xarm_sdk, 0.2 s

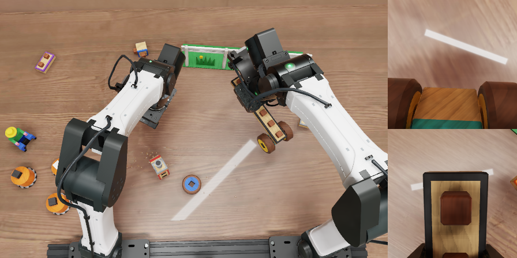R 370 -102 167, 32 15 -94, 54 -84 5, 31. L 374 143 65, 13 18 -97, 88 -47 3, 76. Camera 20 38 903, 33 -1 -94, -2 -100 0
right.set_servo_cartesian([369.7, -102.2, 166.7, 177.1, -20.6, 34.0])
right.set_gripper_position(284)
left.set_servo_cartesian([374.4, 142.7, 64.8, 178.2, -12.9, 62.3])
left.set_gripper_position(688)

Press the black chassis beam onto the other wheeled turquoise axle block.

right.set_servo_cartesian([369.8, -102.0, 166.7, 177.1, -20.6, 34.0])
right.set_gripper_position(0)
left.set_servo_cartesian([359.0, 134.6, 58.1, 179.7, -4.6, 61.9])
left.set_gripper_position(311)
